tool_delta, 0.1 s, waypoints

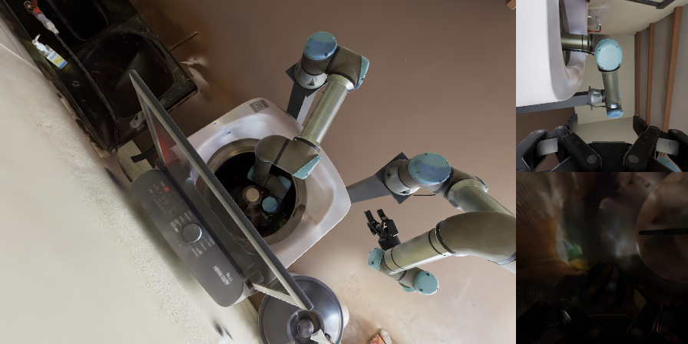R 138 1741 103, 25 97 0, -62 16 77, 88. L 453 1140 57, -43 -5 90, 13 -99 1, 88. Camera 1806, 0 98 18, 100 0 0

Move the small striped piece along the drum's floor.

R506503526500501486501 L500500500500500500500
